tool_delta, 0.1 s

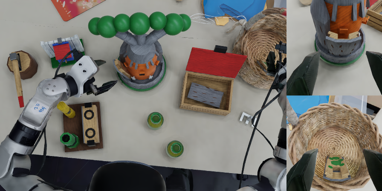R 357 762 292, 19 60 78, 97 0 -24, 58. L -91 799 261, 75 47 47, 54 -2 -84, 58. Camera 917, 0 97 24, 100 0 0

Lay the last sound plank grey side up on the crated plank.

R500501499500500502500 L506500501500501501501
